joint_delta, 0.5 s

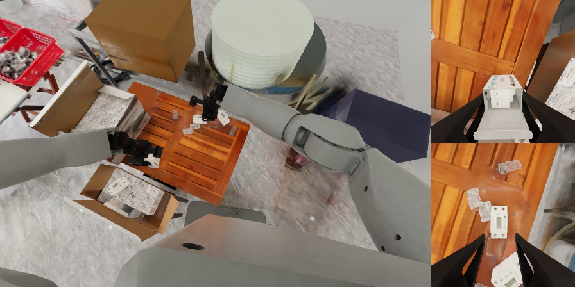R joints -55 -4 89 50 -19 -27 43, 589 197 94, -2 42 -91, 100 6 1, 55. L joints 41 81 -91 -106 12 17 35, 320 399 110, 1 -22 -97, -100 -8 1, 57. Torso joints -337. Base. Head 9 69. Camera 150 70 873, 35 6 -93, 16 -99 0

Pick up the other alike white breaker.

R514545508419504540501499 L507566503395471513511494 B500500500 E500501
